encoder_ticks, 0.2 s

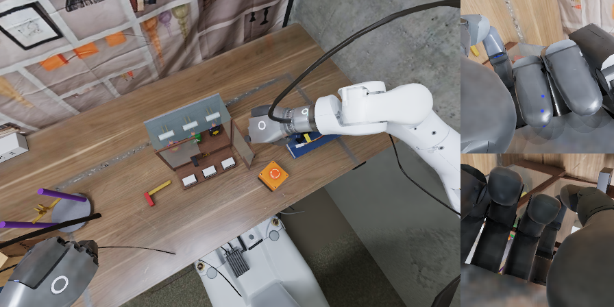R joints -25 -57 -22 -112 -38 43 54, 523 -185 212, 24 -25 -94, -72 -69 0, 0, tips -38 -155 231, -40 -161 231, -11 -127 172, 11 -127 167, 23 -134 139. L joints 50 68 -23 -122 33 -65 -44, 453 296 334, 61 43 -67, 57 -82 -1, 0, tips -61 160 214, -64 167 216, -32 148 128, -13 151 125, 2 166 111. Camera 351 12 776, 29 -16 -94, -47 -88 0
1765,1395,1801,774,1612,2539,2660,0,-38,-155,231,-40,-161,231,-11,-127,172,11,-127,167,23,-134,139,2612,2822,1790,663,2427,1314,1549,0,-61,160,214,-64,167,216,-32,148,128,-13,151,125,2,166,111

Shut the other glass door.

1775,1425,1777,741,1617,2523,2688,0,-38,-155,231,-40,-162,231,-11,-127,172,11,-127,167,23,-134,139,2612,2822,1790,663,2427,1314,1549,0,-61,160,214,-64,166,216,-32,148,128,-13,151,125,2,166,111
